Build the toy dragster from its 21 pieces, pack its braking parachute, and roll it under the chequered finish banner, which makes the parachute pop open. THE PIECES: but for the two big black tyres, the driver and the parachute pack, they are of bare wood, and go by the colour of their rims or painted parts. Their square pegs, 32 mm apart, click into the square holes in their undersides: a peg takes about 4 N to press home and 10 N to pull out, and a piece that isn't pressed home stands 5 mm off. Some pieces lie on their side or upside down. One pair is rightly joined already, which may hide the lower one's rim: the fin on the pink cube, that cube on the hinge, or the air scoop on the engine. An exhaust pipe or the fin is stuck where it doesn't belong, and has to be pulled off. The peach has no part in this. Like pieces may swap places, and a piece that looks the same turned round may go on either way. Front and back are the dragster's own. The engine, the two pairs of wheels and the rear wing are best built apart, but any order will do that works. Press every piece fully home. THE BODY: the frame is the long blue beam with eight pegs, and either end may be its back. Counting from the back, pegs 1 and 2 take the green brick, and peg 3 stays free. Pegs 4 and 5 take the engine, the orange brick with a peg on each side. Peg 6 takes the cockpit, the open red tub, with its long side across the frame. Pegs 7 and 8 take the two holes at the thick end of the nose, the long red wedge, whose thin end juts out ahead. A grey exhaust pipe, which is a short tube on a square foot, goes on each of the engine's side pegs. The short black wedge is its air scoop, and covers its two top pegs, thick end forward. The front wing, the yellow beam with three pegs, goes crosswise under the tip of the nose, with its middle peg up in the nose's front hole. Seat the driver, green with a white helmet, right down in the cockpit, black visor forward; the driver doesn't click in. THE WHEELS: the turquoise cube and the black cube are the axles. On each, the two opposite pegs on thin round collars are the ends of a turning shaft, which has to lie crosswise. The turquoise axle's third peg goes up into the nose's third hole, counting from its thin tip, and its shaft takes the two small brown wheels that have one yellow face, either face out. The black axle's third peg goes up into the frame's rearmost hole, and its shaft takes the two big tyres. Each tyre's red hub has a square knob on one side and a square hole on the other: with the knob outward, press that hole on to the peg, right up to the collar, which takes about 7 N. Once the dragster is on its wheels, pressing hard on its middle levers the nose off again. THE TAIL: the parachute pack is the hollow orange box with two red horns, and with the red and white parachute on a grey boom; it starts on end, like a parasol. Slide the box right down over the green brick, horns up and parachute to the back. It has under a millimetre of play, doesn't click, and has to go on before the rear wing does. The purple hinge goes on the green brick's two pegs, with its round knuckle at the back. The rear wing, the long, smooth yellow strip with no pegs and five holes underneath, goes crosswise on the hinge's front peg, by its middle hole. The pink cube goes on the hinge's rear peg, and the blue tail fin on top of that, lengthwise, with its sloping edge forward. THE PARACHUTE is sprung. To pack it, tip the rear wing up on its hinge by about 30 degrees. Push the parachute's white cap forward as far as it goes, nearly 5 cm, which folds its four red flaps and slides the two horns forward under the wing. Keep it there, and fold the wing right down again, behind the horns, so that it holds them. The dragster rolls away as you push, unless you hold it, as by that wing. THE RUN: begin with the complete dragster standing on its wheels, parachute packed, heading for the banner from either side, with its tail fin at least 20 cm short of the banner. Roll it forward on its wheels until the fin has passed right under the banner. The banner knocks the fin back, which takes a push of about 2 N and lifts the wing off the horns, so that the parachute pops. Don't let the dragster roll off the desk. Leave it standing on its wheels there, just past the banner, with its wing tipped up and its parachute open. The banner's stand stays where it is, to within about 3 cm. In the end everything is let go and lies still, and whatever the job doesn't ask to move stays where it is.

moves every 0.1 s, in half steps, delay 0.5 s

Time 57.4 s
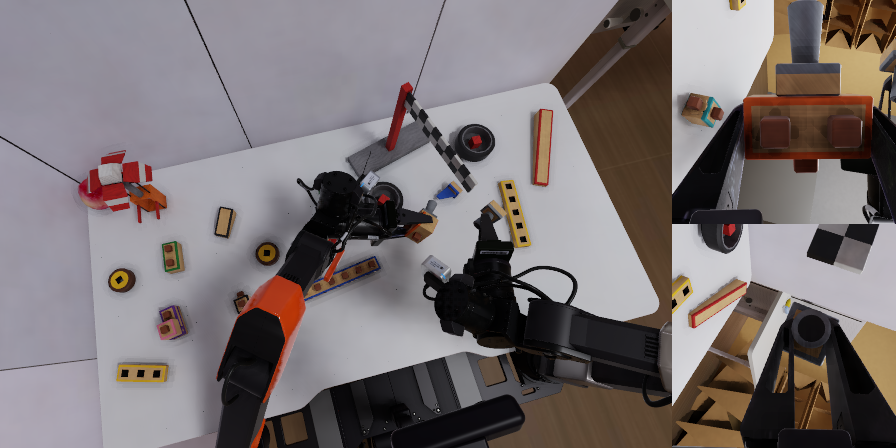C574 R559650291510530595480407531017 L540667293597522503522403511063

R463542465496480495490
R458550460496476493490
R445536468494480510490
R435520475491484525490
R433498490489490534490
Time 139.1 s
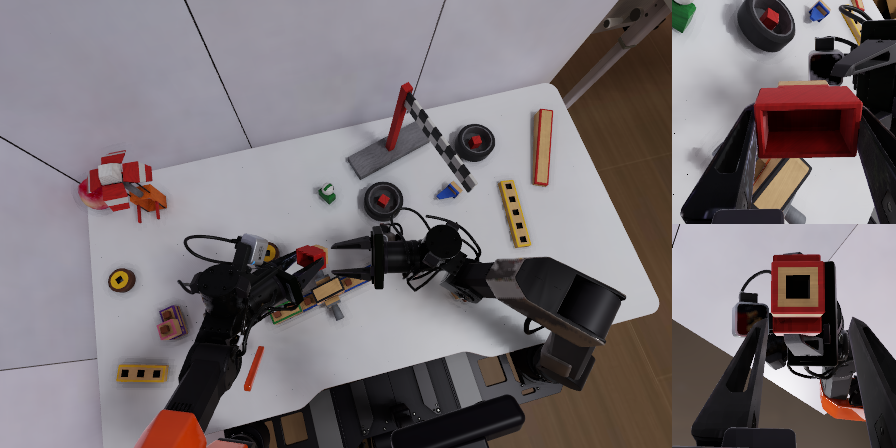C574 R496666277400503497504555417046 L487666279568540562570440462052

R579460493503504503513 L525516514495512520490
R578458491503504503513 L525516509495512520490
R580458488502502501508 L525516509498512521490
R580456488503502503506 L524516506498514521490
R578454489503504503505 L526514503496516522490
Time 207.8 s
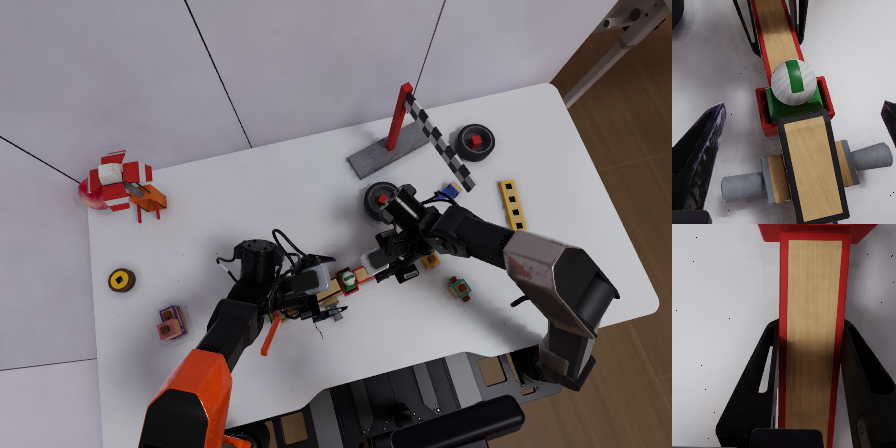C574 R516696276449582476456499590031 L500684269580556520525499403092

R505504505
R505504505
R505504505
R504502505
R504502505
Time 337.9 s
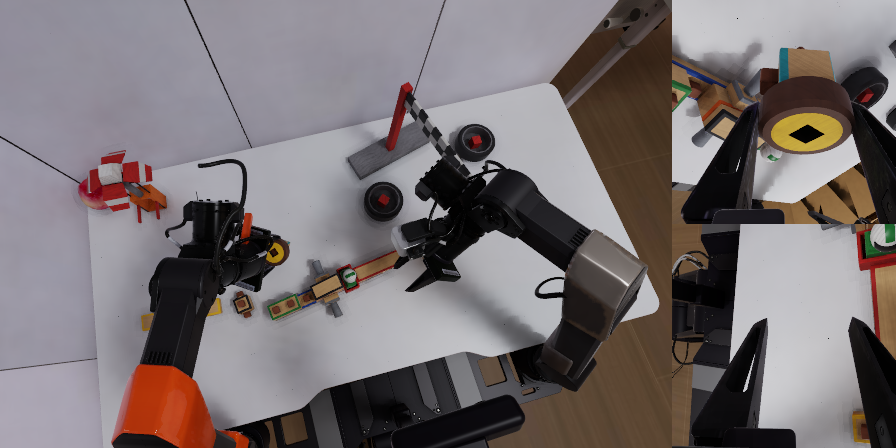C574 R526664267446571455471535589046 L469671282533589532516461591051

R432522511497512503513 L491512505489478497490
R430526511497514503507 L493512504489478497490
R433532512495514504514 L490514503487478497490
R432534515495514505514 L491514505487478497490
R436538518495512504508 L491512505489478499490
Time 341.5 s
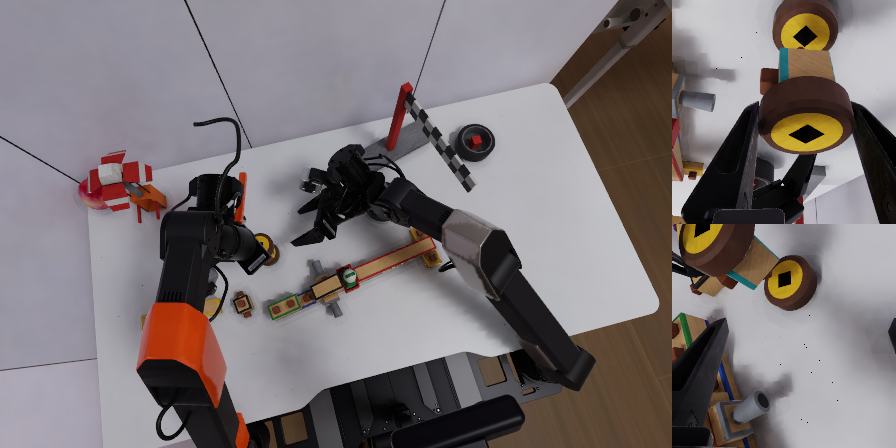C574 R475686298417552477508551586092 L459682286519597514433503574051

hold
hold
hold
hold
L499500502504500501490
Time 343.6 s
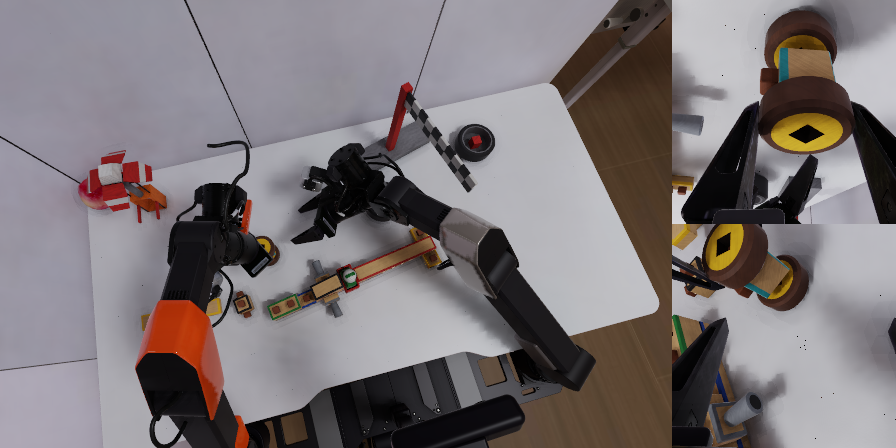C574 R475687298418552477509552585092 L459689286518597517432500573051

L499516496
L499518496496500501490
L498522494494500500490
L498520494494500500490
L498518494494500502490
L499512496
L499512496
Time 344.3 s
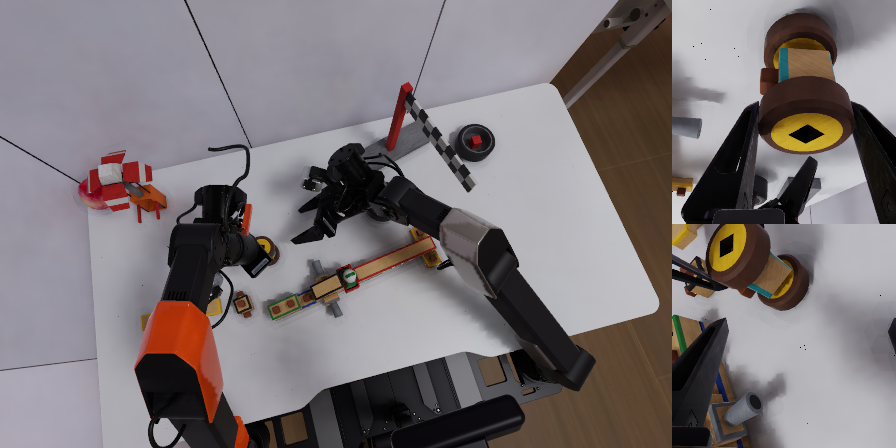C574 R475687298418552477509552585092 L459690287518597518432499573051

L499512496
L497512497
L497512497
L497512497
L499512496
L499512496
L499512496
L497512497
L497512497
R501478498501500502500 L502502501500500500490
R505456496501500504500 L507490504504500499490
R513432494500500508500 L507476504
R519412493501502510500 L507464502
R521420492502502508500 L507460504
R524422489505502509500 L504464501506506498490
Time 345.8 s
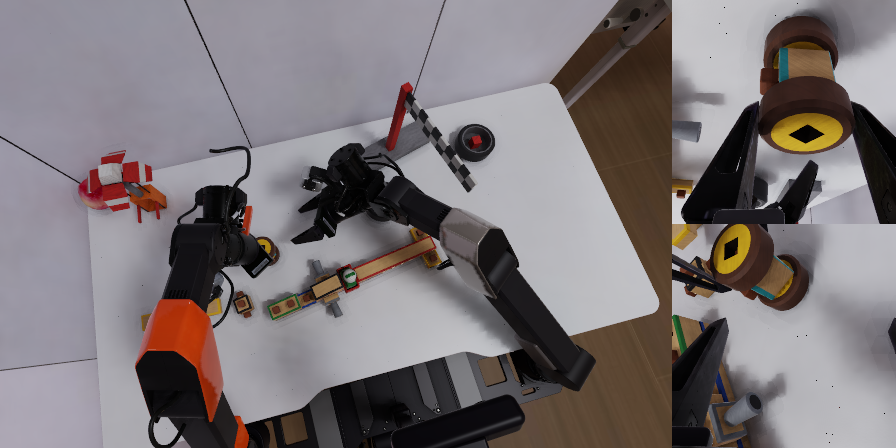C574 R476687298418552477509552585092 L459690286519597518432500573051

R529424486503502510500 L501468498508514498490
R533418485503502510500 L499468496510516497490
R539412483503502512493 L500470494512518499490
R544416479503502512493 L502472491512520499490
R547422476503502510495 L503476489510522497490
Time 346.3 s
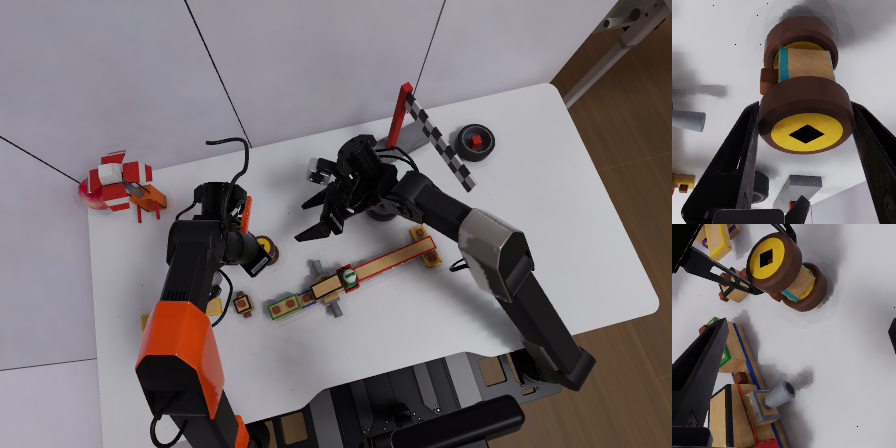C574 R479675297416549477508553584092 L459687286518597517432500573051

R551426473503502510494 L504478491510522499490
R555428472503502512495 L503478489512522499490
R558434471503502512500 L505478488512522497490
R564440470505502511495 L504478491512522499490
R565446465505502511495 L504478491512522499490
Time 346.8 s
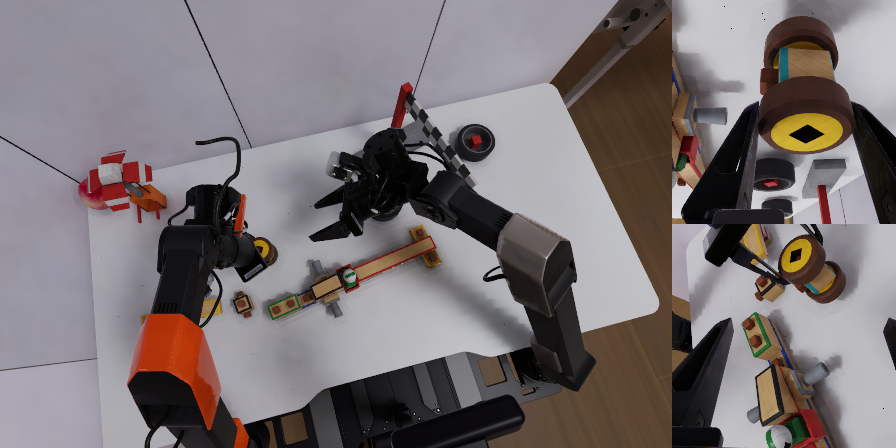C574 R487660293413544478506554584086 L459683284521596519446496584051

R567448465503502512500 L506478490514522498490
R568458462503502512493 L506478490514520498490
R572468461505502511493 L506480490512522499490
R572474459503502512500 L506480490512522499490
R569486458503502512500 L507480490512522499490
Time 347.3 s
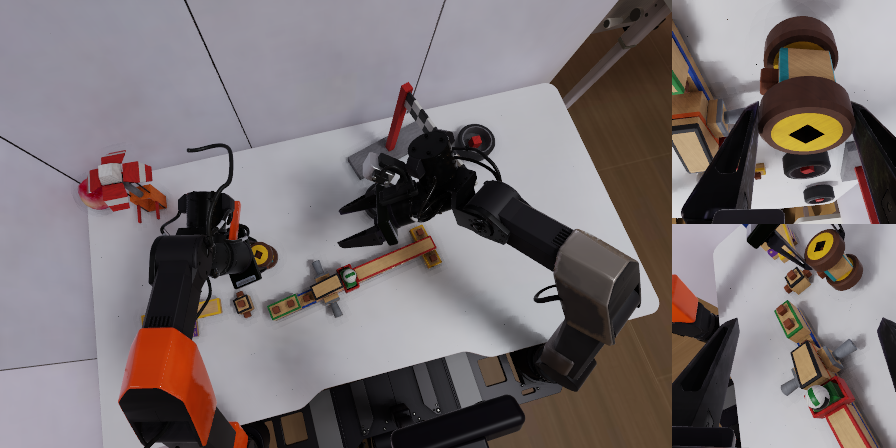C574 R500649286410538479504554584078 L460680281525595520464490593051

R569498456505502511500 L509478487515524500490
R562506460505500509500 L507480490515522500490
R554518462505500509500 L507480490514522498490
R546534464505502511500 L509480489515524500490
R537536469502502508500 L508482492513520501490
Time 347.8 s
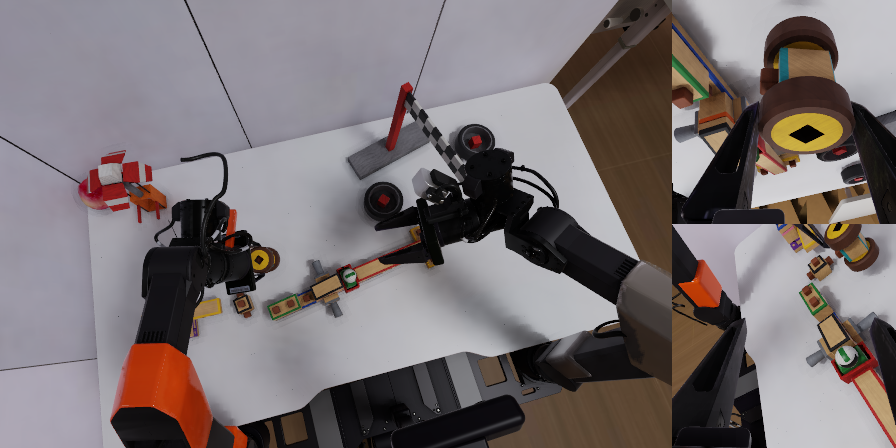C574 R515644278407531480500554584070 L461678279529593522483482597051

R528546474500500506500 L510480491514522498490
R520554476502500508500 L513480488518528499490
R514548482 L510482491515520500490
R508550483 L511482489515520500490
R500554485501500504500 L517482487516530500490
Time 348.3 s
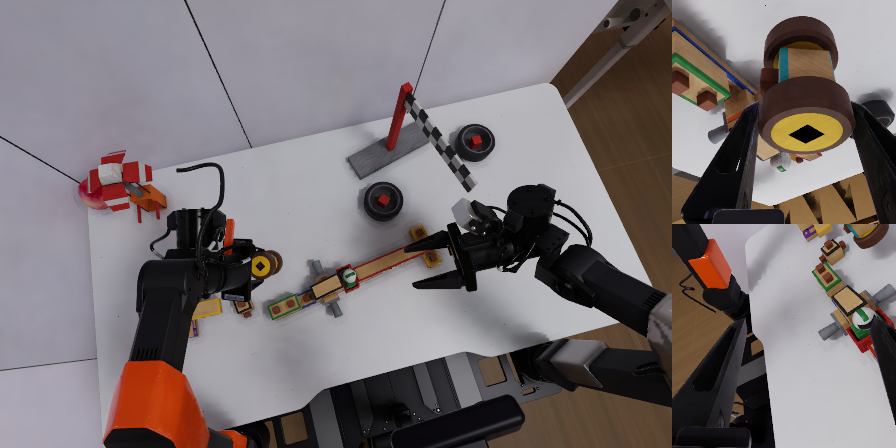C574 R528650269405525481496552585070 L462675276532591524504473596051

R498562484 L520480484519534501490
R496562485496498501500 L519478486521532500490
R495536491 L521480486521532500490
R496520495 L521480486521532500490
R498506499 L521482486523534500490
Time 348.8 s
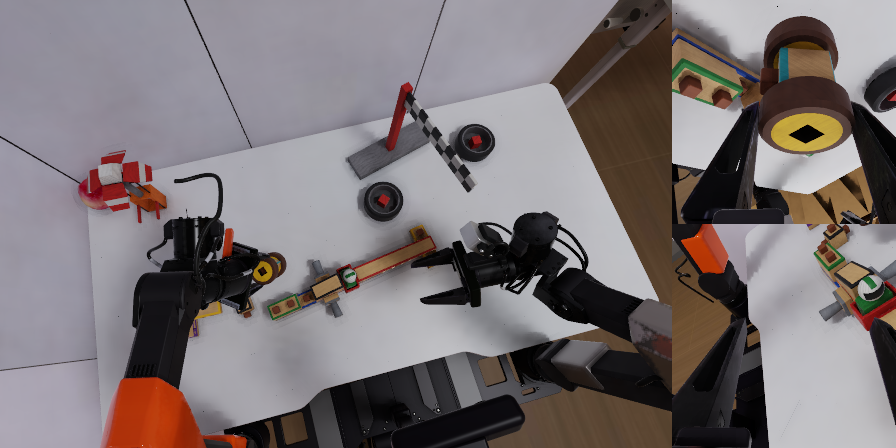C574 R532659265404520482494550587070 L464674273537589526524464590051

L521482486523534502490
L520482484521532502490
L523482485523532500490
L523482487523532500490
L523484487523530502490
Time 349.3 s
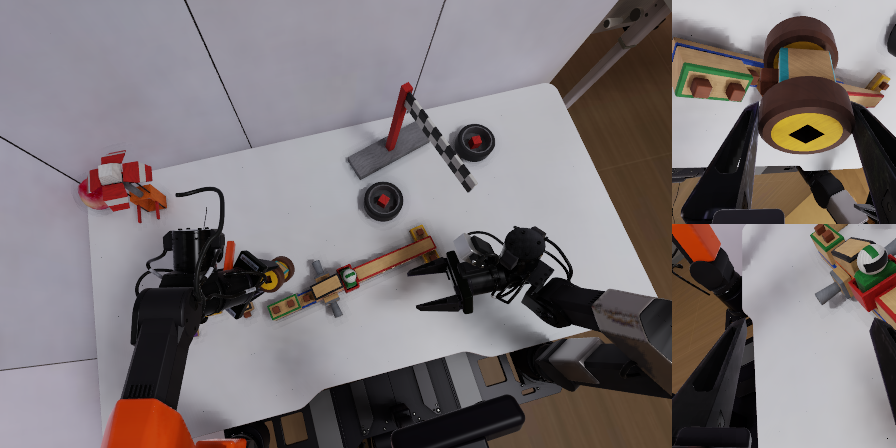C574 R532668263404519481493551586070 L468671269542586528549452573051

L523484487523530502490
L523484485523532502490
L523484487523532502490
L524484489525532501490
L526484489525532501490
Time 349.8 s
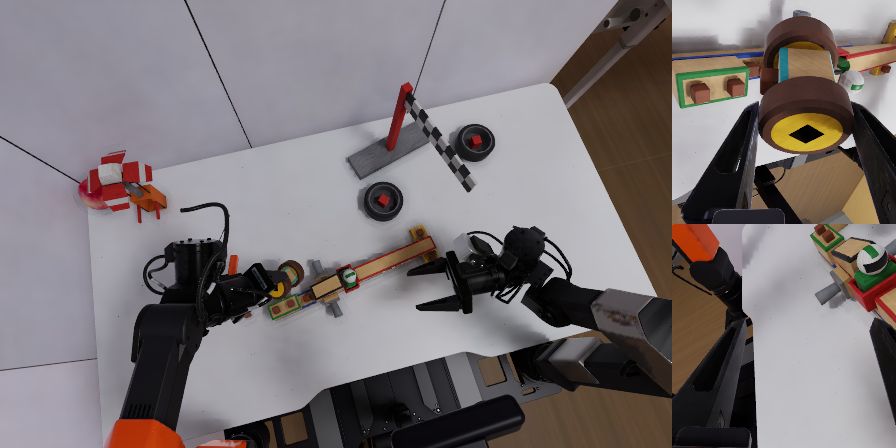C574 R531668263404519481493551586070 L472670266548583529568444547052

L523486487525530501490
L525486487525530501490
L525486487525530501490
L526486489525530501490
L524486489525530501490
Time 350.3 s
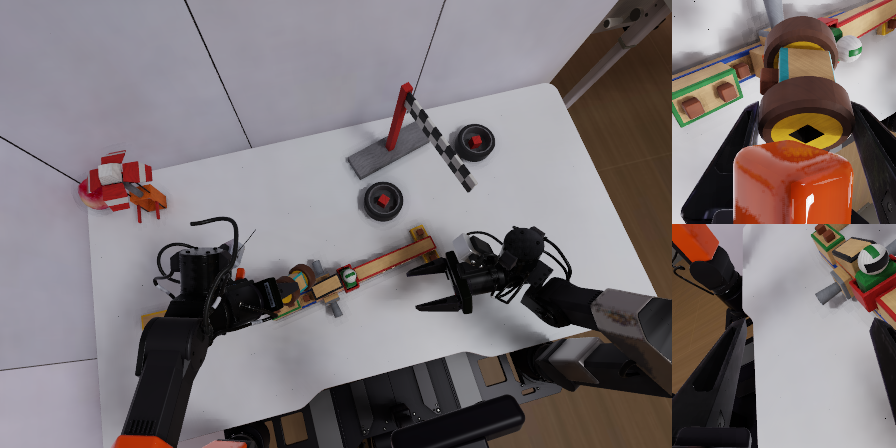C574 R531668263404519481493551586070 L476668264553579530579441516052

L525488491527530501490
L526488491527530501490
L526488489527530501490
L526488491527530501490
L525488491527528501490
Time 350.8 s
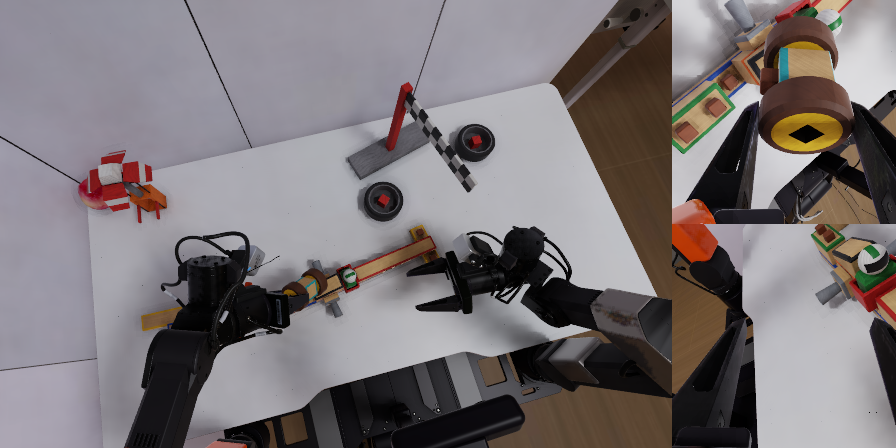C574 R531668263404519481493551586070 L481667261559575531581444483052

L525488491527528501490
L525488491528528503490
L525488493530528502490
L527490492529528500490
L525490493527528501490
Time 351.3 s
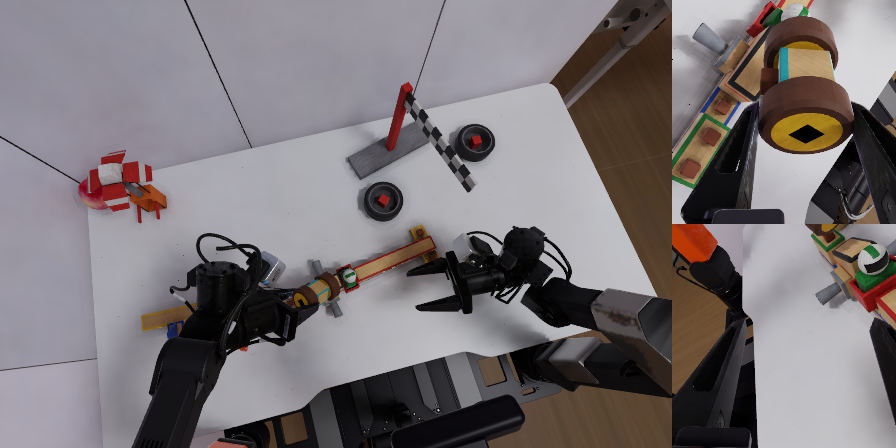C574 R531668263404519481493551586070 L486667260564570531574453452052

L525490493529528500490
L526490495529528500490
L525492493529528500490
L526492495529526500490
L524492497529526500490
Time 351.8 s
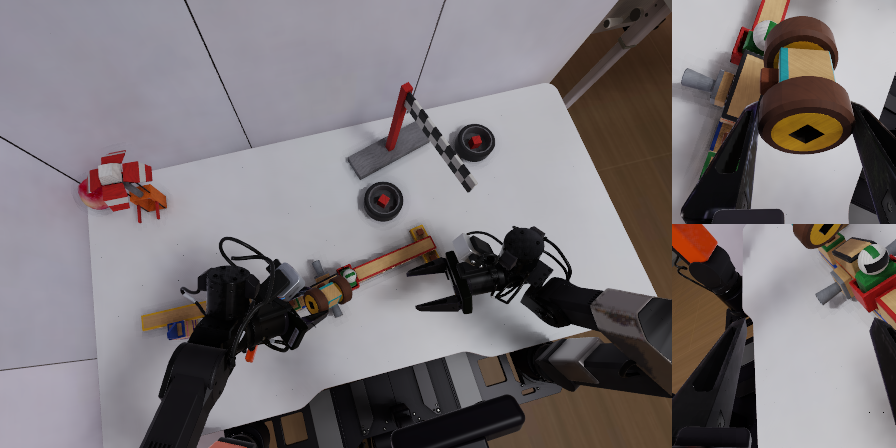C574 R531668263404519481493551586070 L491667258569566530561470427052

L524492495529526500490
L524492497529526500490
L524494497529526500490
L523494500529526500490
L523496500529526500490
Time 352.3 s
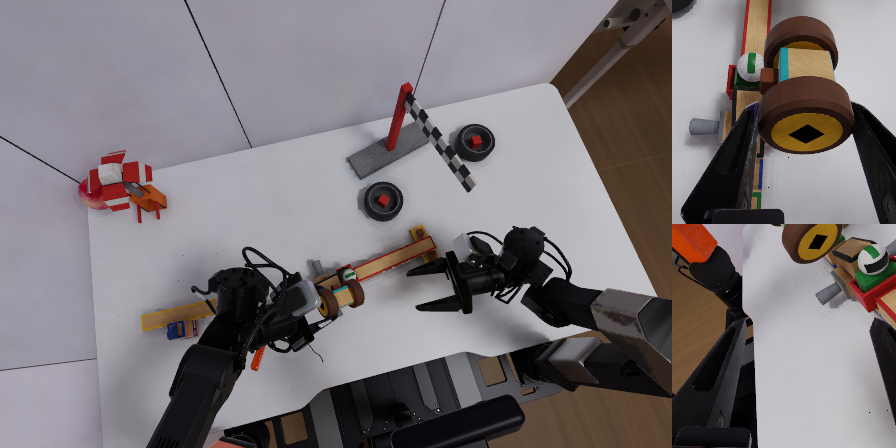C574 R531668263404519481493551586070 L496667258574561529543491410052

L523496500531524500490
L523494500531524500490
L523494500531524500490
L521494502531524500490
L521496500531524500490
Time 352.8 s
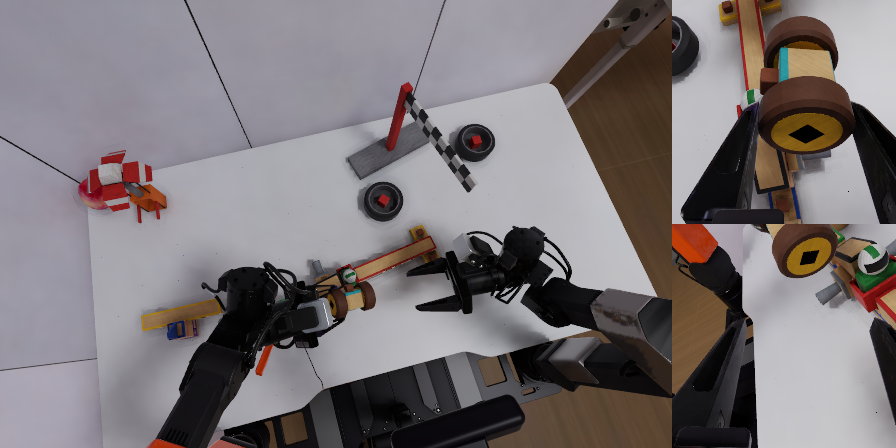C574 R531668263404519481493551586070 L500667258578556527522516404052

L519496503531524500490
L519496503531524500490
L520496505531522498490
L520496505531522498490
L518496505533522499490
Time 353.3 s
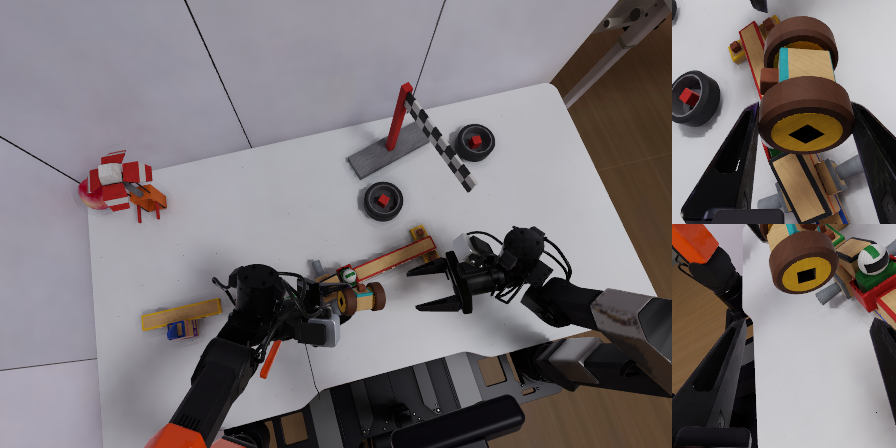C574 R531668263404519481493551586070 L505668259582551525503541409052

L518494505531522500490
L516494506529520498490
L514494504520514497490
L512490507520512497490
L512492505524516497490
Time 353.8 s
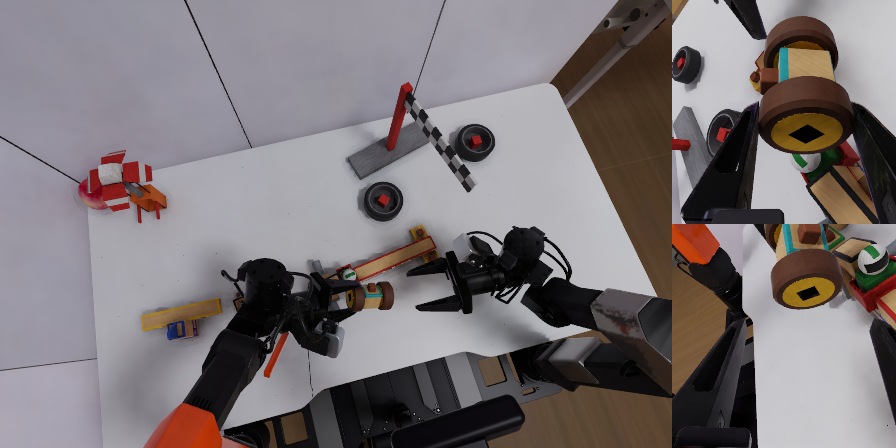C574 R531668263404519481493551586070 L508669261586546522486564424052

L512492505524516497490
L510492507520512497490
L507488504513508496490
L507486502508504498490
L504486501
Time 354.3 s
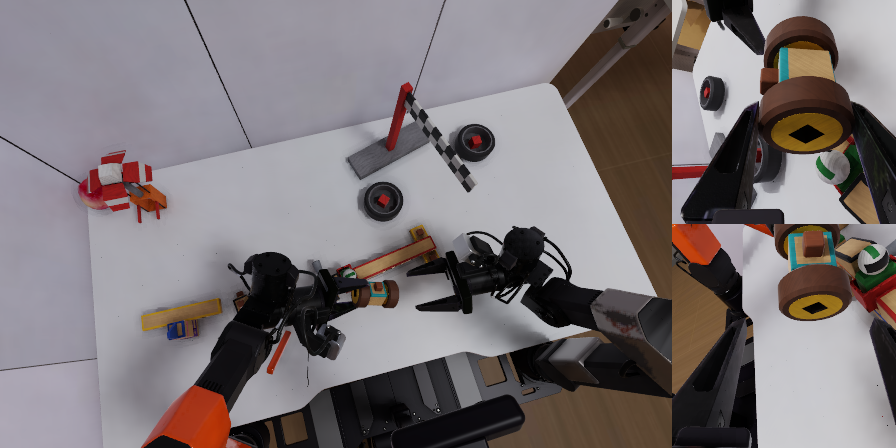C574 R531668263404519481493551586070 L511670262589542519476577441052

L504486499
L504488499
L504488499
L504490499
L501492498
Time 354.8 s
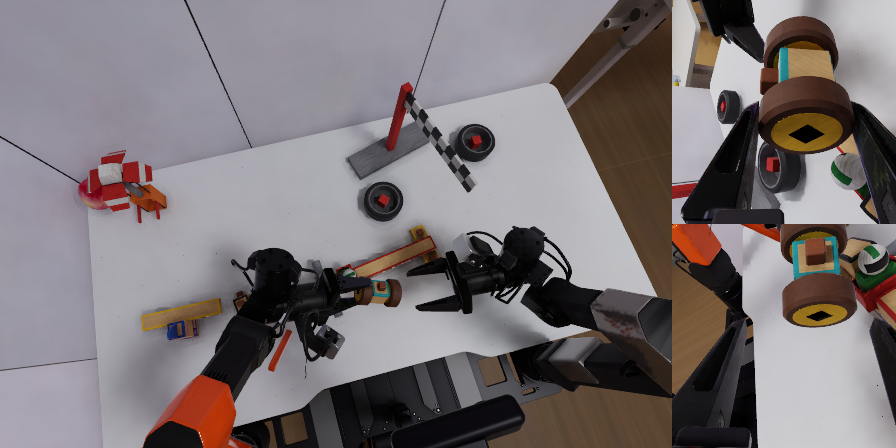C574 R531668263404519481493551586070 L512670264590540518473582450052

L501494498
hold
hold
hold
R491506498501496504500
R485514498502492508500
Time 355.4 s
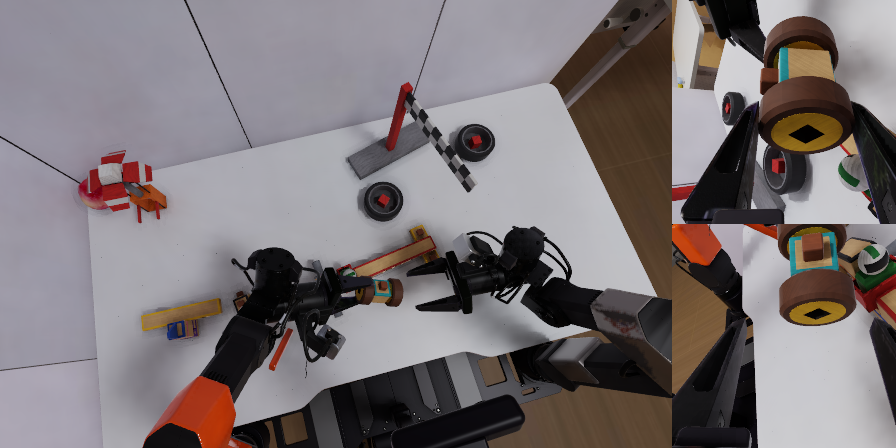C574 R531668263404519481493551586070 L512669264590540518473583452052

R476522496501494504500
R472526497
R474516495
R478512496
R485506498
R487506497
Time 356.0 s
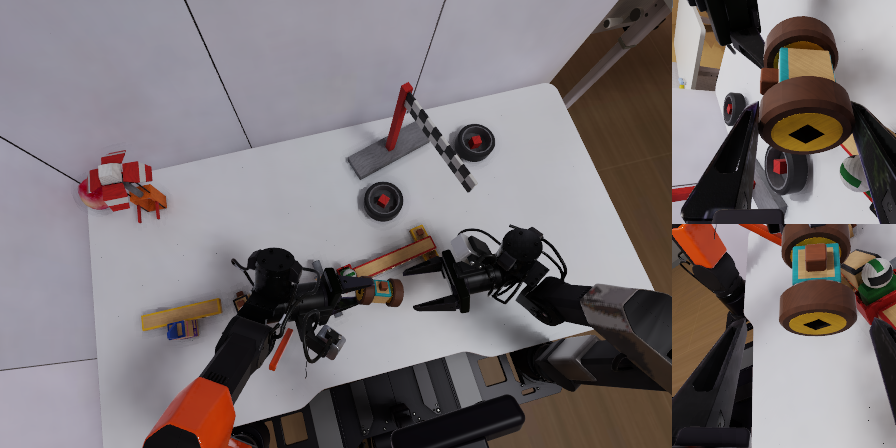C574 R529668263403515479488548587070 L513669264590539517473583452052

R487504497
R484504496
R487504497
R493502498501500502464
R498498499501500502464
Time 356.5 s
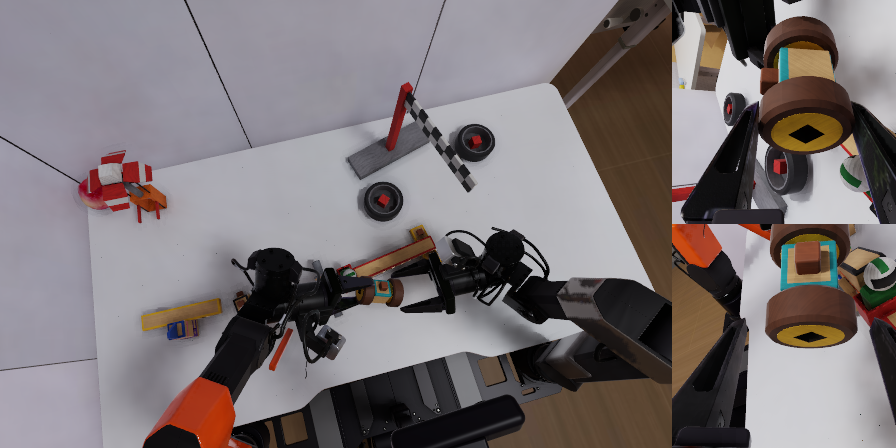C574 R524671262404515478488549587070 L513669263590539517473583452052

R501500498500500500477
R501500498500498500484
R501500498500498500484
R501500498500500500484
L501504502498500501516
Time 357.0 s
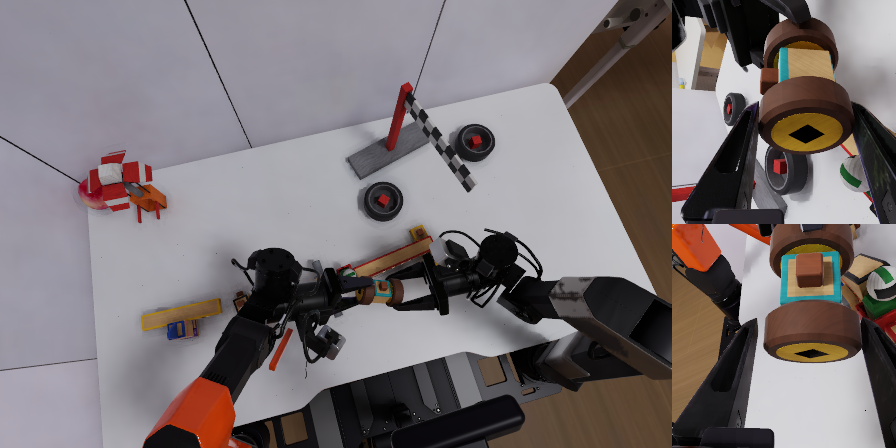C574 R522671262403514479488548587054 L513669263590539517473583452052

L501506502498500501516
L501506502498500501512
L498504501
L481496497
L461486494
R518500499500504500490 L448484500495490504500
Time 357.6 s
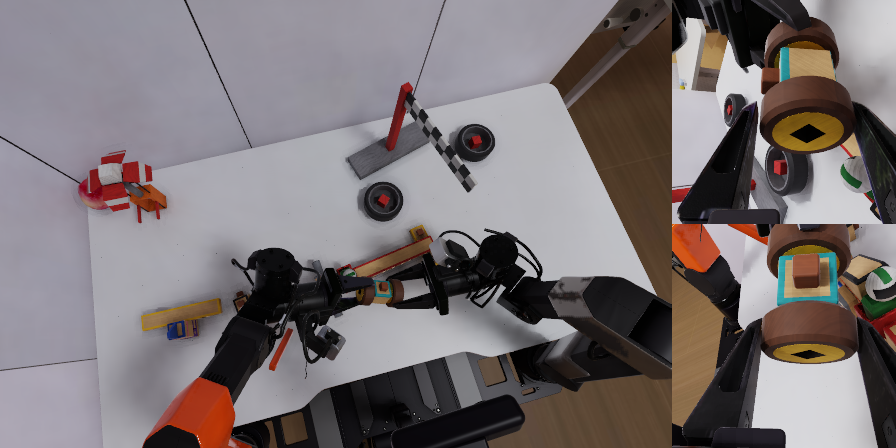C574 R522671262403514479488548587051 L513669263590539517473584452059

R537498498500508500490 L447482502491484507500
R560492506501516502490 L468492505486482508500
R574486513503520503490 L488500508482480509500
R571486516502520501490 L500504506484484509500
R568486527504522501490 L505508505486486508500
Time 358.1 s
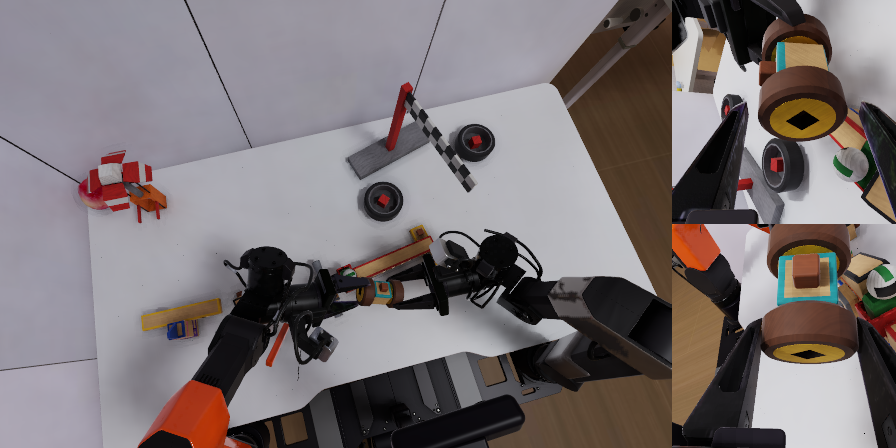C574 R522672261403515479488549587051 L509668262590540516472582451066

R570484534505524503490 L507510509484484509500
R574486542505526503490 L508512508484484509500
R572488549504528501490 L508510508484486509495
R569488553504528501490 L510512507484486509495
R568488556504528501490 L511512509482484509500
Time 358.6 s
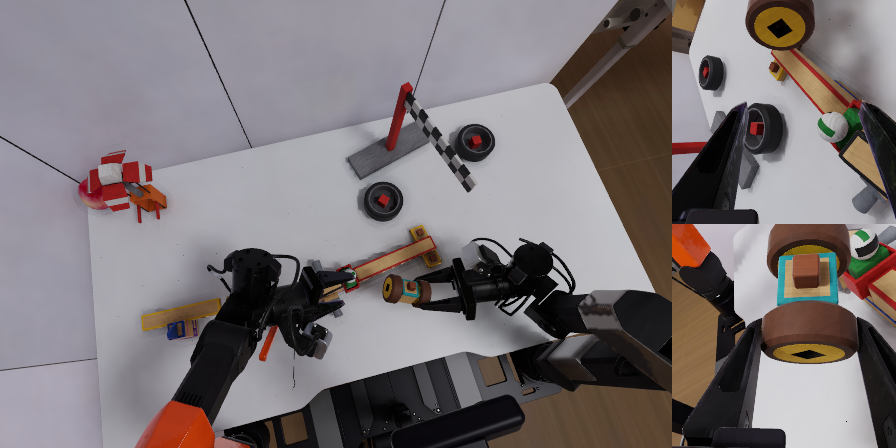C574 R536672262402516489499550587051 L503667264584549524475574437066

R565490561504528501490 L513514509482484509500
R561490564504528501490 L513512509484484509500
R562490566502528499490 L513514509484486509500
R558492567500528500490 L513514509484486509500
R555490570502528499490 L513516511482484511500
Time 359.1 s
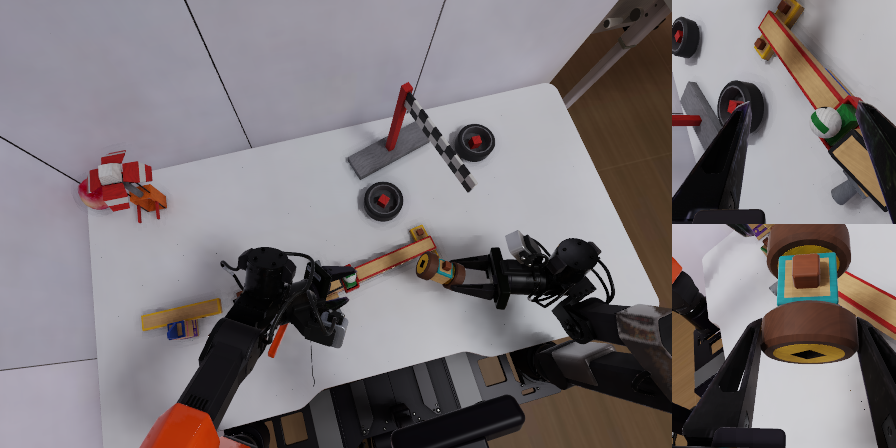C574 R551670272401515508514549586051 L505669266576558529481562424062

R553492570502526499490 L515516508482484511500
R550496573500526500490 L515514508484486509495
R544498577498526501490 L515516508484486509495
R540498578500526500490 L513516511484484509500
R527500551500518500490 L512512507490490507500
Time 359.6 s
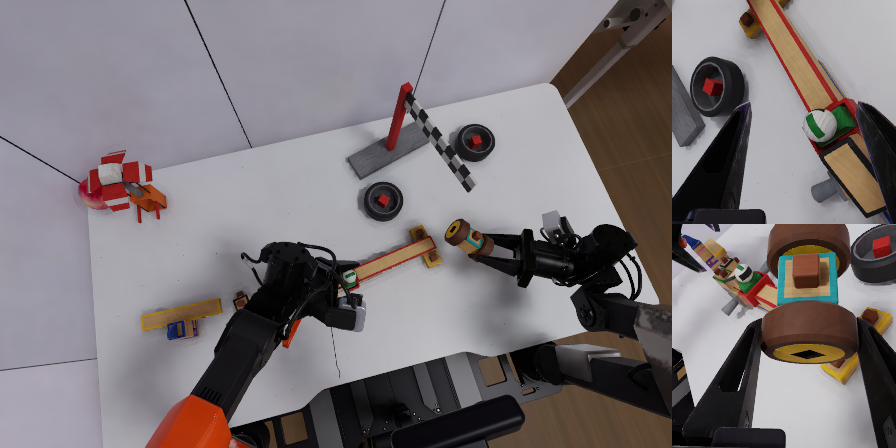C574 R565669285405515528532548582051 L507671269567568530489550414061

R517500553500516500490 L512512507488490508500
R512498567500518500490 L513516509484484509500
R511498568500516500490 L515518510484486509500
R499502556498510501490 L518522512480484512500
R493502550500510500490 L521524515477478513500
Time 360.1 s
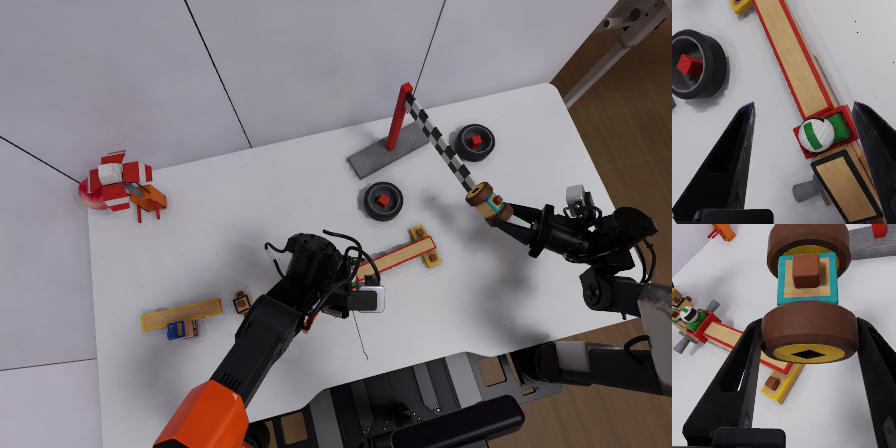C574 R574667301412515546547548574051 L510674271557576530498537407057

R494500531 L525528516477476513500
R495502512 L525530516477476515500
L523532516475478515500
L523530516477480513500
L516524512486486508500
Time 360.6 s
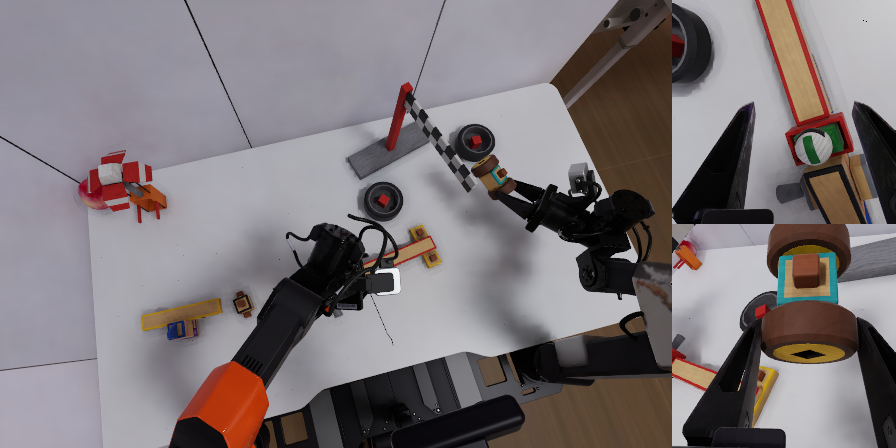C574 R576667315419515557557548567051 L513677274547584526510524403057

L513522509490490507500
L510520506488490508500
L510516507490490507500
L508520506490490507500
L505516503493494504500
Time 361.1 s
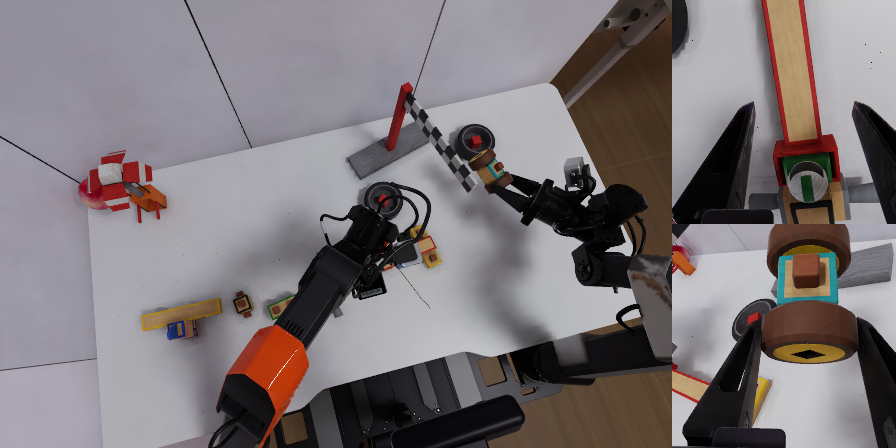C574 R575667317420515558557548567051 L518683277533593517528507404057

L505514505495496504500
L505516503493494504500
L505518505493492504500
L502516501495496504500
L500510500
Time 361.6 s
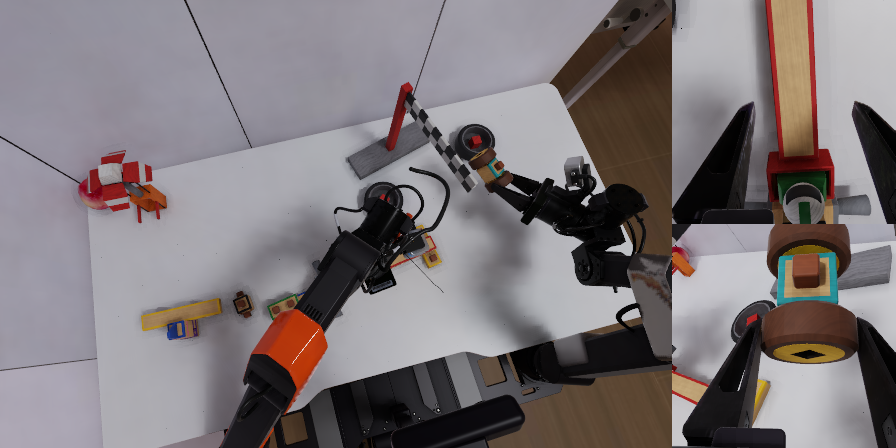C574 R575667317420515558557548567051 L520686278528595511536501407057

L499504498
hold
hold
L498504499
hold
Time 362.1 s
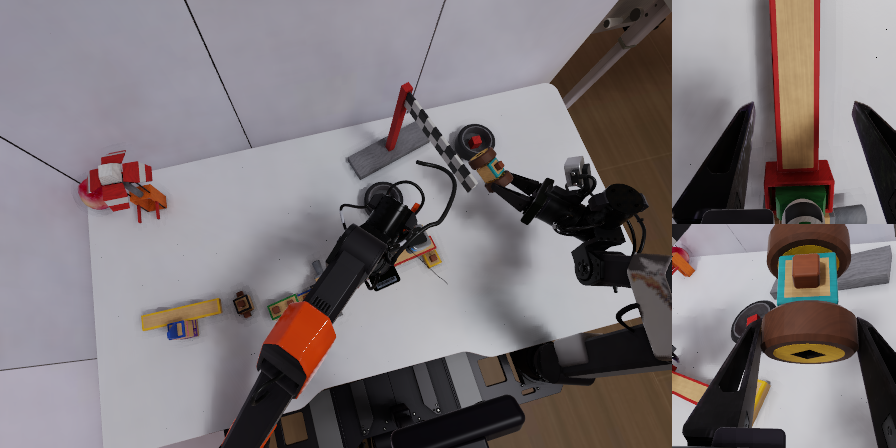C574 R575667318420515558557548567051 L521689279525596509540498408057

R496504499496504499490 L501514504503498503500
R490510501491510498490 L502524508507496502500
R481520497483516499490 L505540503
R473524493481522497490 L504548499
R471528485480524495490 L501542498
R471528479480524495490 L501534498
R478528473481524493490 L502518499500498500460
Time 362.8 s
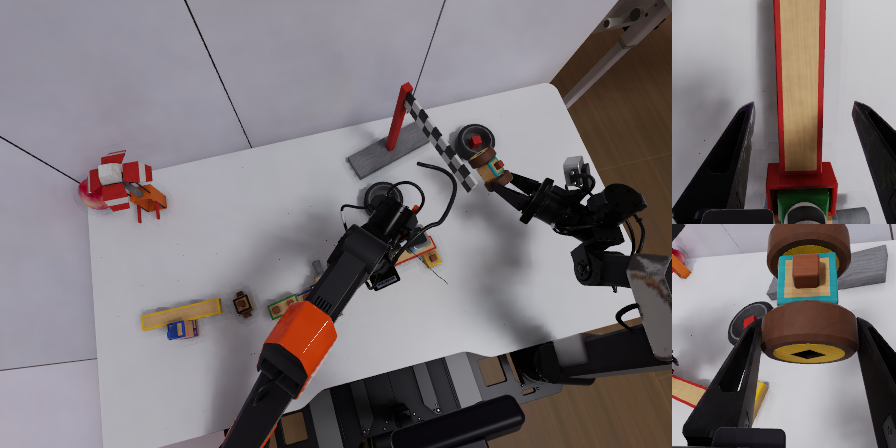C574 R575668318422517560560549564051 L521690280524597510541500409057

R481530468483524492490 L502506499500498500460
R490528463485526492490 L502498501500500500460
R495528460487528489490 L502498501500500500469
R502524454490528486490 L502498501500500500469
R505520451494526485490 L502498501501500498469
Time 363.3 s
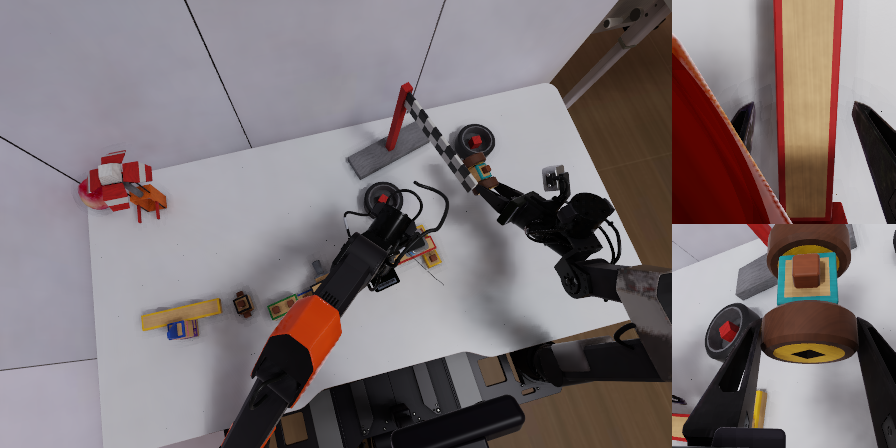C574 R572676318439531573574555538051 L522699280524596512542501409051

R513514449498526484490 L501488502503500495490
R518510447500526484490 L497478503504500491490
R524500445504524484490 L497462503506500484490
R528494444510524485490 L497448505511500480490
R525478439517522485490 L497442505511498478490
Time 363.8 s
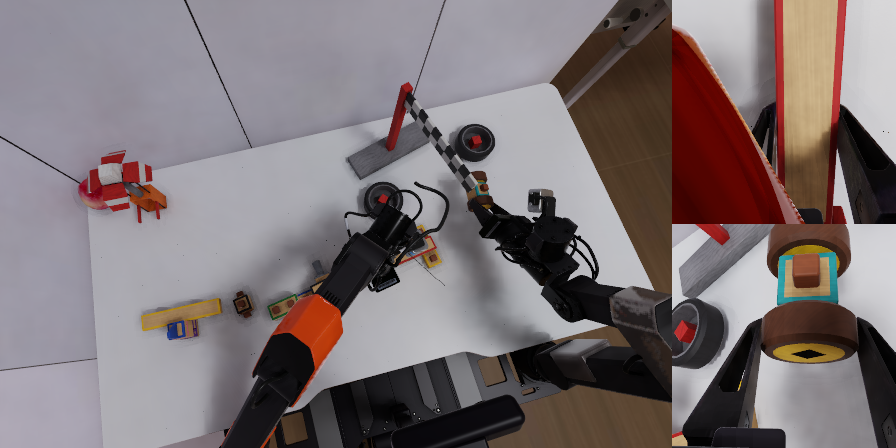C574 R573684311467546582586550507051 L522700280523597511542500409031

R517468433519516486490 L497442503511498478490
R483456438518496497490 L493456504510498483490
R454450448515480508490 L490470503507498490490
R448450456514478513490 L492478502504500493490
R445456459508474514490 L495486504
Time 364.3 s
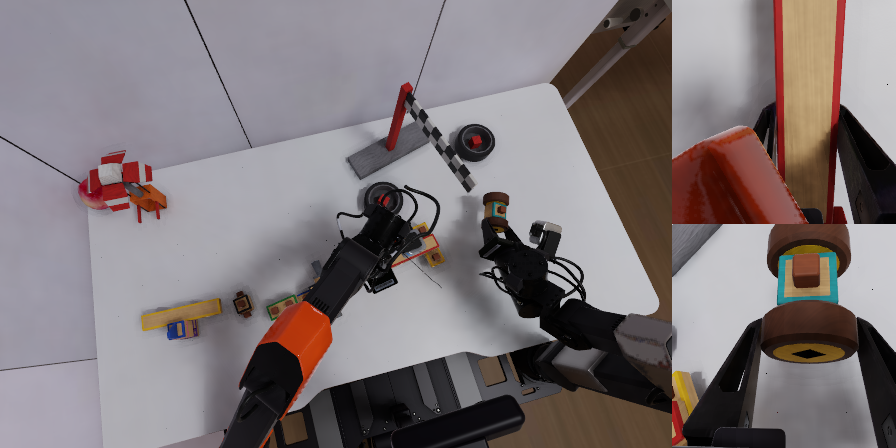C574 R581685300498545589591537483051 L522694280532594514541500409031

R439462459502470514490 L495490505
R450468468501476512490 L497492505
R447470467499474511490 L497492505
R444474462496470509490 L497492505
R453476467496476509490 L497492505
